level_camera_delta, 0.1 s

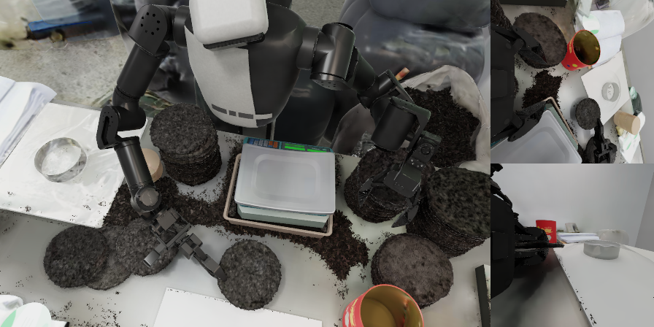R -70 1054 250, 73 24 -64, -22 97 12, 12. L 363 891 375, -34 84 -42, -79 -1 61, 92. Camera 1137, 0 85 53, 100 0 0

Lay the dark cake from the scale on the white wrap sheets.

R490513504500501503488
